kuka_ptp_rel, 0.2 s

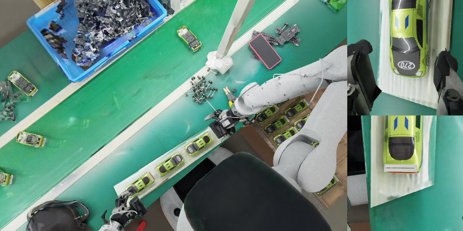R joints -136 26 90 -123 -42 -17 -9, 215 -189 86, 1 70 -72, 99 -10 -8, 112. L joints 59 5 -13 -124 85 -12 10, 221 252 90, 26 -62 -74, -93 5 -36, 54. Camera 244 13 1168, 12 -10 -99, -64 -77 0

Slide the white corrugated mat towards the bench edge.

R: GRIP(112.1)
L: PTP_REL {A1 -3.15, A2 -4.71, A3 -4.05, A4 8.90, A5 -4.24, A6 -17.03, A7 5.24}
L: GRIP(54.2)
